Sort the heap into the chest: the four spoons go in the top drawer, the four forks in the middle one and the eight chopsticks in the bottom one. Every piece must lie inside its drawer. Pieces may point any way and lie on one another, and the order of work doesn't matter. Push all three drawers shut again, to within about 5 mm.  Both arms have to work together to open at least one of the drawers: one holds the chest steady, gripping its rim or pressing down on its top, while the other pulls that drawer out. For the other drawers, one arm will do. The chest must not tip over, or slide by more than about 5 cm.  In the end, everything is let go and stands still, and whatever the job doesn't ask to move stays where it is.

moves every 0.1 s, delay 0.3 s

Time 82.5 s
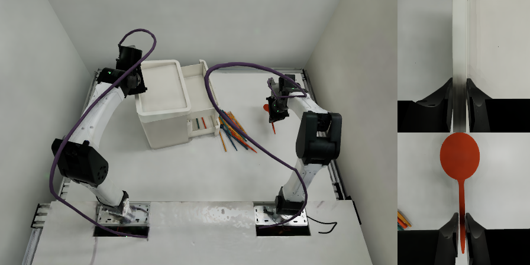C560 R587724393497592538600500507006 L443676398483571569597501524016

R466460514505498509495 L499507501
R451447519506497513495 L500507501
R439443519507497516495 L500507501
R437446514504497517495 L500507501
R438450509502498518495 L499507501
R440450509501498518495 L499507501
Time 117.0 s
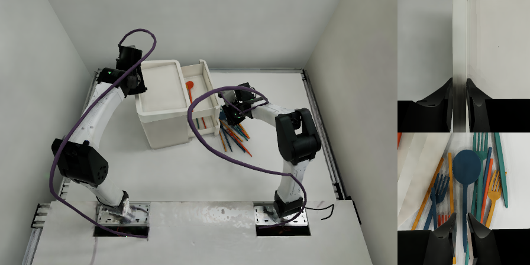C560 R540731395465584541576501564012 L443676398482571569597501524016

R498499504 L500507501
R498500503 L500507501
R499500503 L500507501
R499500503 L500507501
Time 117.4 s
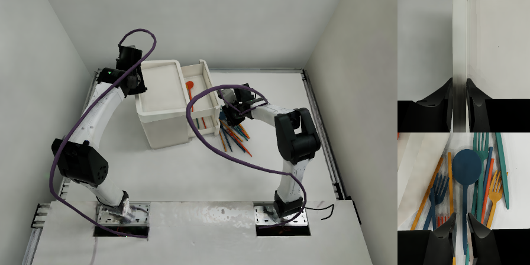C560 R540731396464584541576501565012 L443676398482571569597501524016

R499500503 L500507501
R499500503 L499507501
R499500503 L499507501
R499500503 L500507501
R499500503 L500507501
R499500503 L500507501
R499500502 L499507501
L500507501
L500507501
L500507501
L499507501
R502503501 L500507501
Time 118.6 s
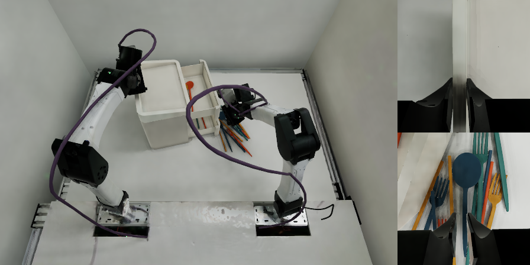C560 R539731396464583542577500564012 L443676398482571569597501524016

R503505502 L500507501
R503507502 L499507501
R503510502 L499507501
R503509501 L500507501
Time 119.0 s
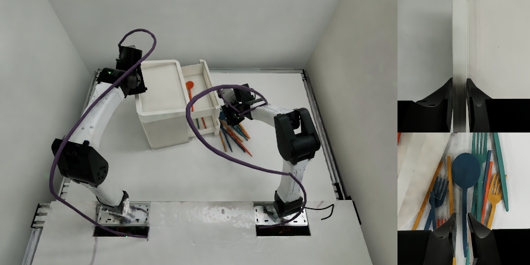C560 R539731396464583543577500564012 L443676398482571569597501524016

R503508502 L500507501
R502508502 L500507501
R503509501 L500507501
R503509501 L499507501
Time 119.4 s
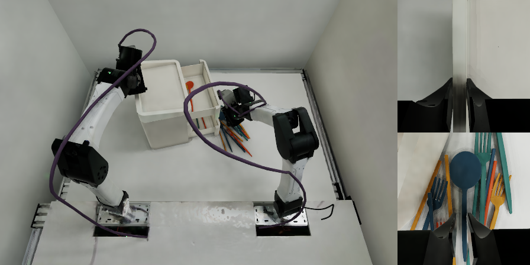C560 R540734396464583543577500564012 L443676398482571569597501524016

R502508502 L499507501
R502508502 L500507501
R503510501 L500507501
R500500500500500500500 L499507501
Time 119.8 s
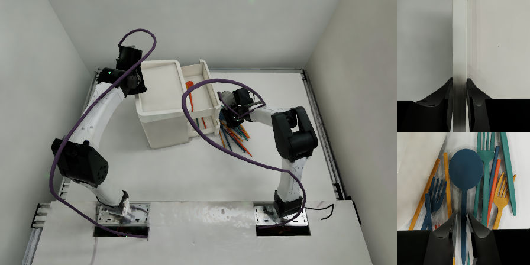C560 R540736396464583543577500564012 L443676398482571569597501524016

R500500500500500500500 L500507501
L500507501
L499507501
R501501499499500500488 L500507501
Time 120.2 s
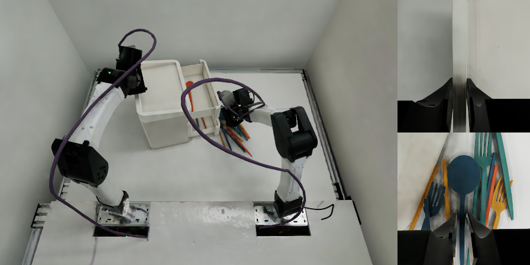C560 R539736398464582545577499564012 L443676398482571569597501524016

R501501499499500500488 L500507501
R501501499499500500494 L500507501
R501501499499500500495 L499507501
R501501499499500500495 L499507501
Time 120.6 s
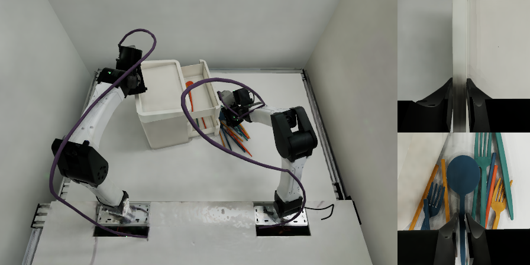C560 R539736398464582545577499564007 L443676398482571569597501524016

R501489499 L500507501
R501477499 L500507501
R500465499 L500507501
R500455499 L499507501
R500444502 L499507501
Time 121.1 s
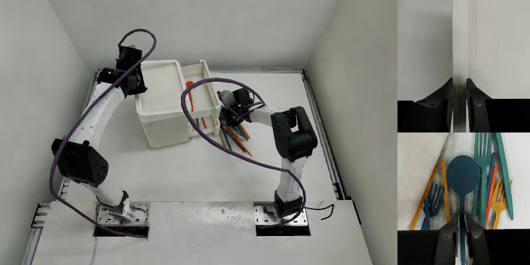C560 R539736398464582545577499564006 L443676398482571569597501524016

R499437504504500501495 L500507501
R499447505504500502495 L499507501
R500462503504500501495 L499507501
R500476500 L500507501
